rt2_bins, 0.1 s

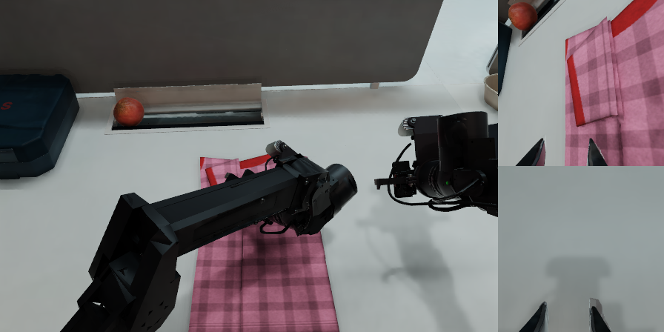R 431 -305 95, 70 -2 -71, 1 -100 4, 31. L 439 -1 66, 70 52 -49, 0 -68 -73, 31. Camera -32 9 606, 71 -4 -71, -6 -100 0

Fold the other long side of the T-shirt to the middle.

0 128 128 128 128 128 128 161 128 128 128 128 128 128 162
